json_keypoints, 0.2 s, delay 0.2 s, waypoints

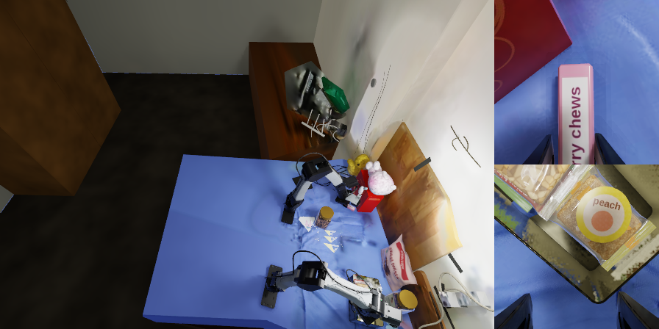R 393 -232 133, 12 16 -98, 76 -66 -2, 57. L 338 370 19, 50 -4 -86, -35 -92 -15, 28. Camera -34 -550 1382, -19 59 -78, 95 30 0
{"right": {"points": [378.9, -251.2, 250.8, 364.0, -206.7, 133.8, 422.3, -257.3, 132.6]}, "left": {"points": [277.6, 375.4, 123.1, 329.3, 347.9, 15.6, 345.9, 392.3, 23.0]}}

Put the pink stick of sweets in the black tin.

{"right": {"points": [323.8, -266.6, 279.1, 330.2, -216.5, 163.6, 370.3, -282.9, 163.0]}, "left": {"points": [277.5, 376.6, 123.7, 330.8, 352.0, 17.3, 344.8, 387.8, 23.2]}}
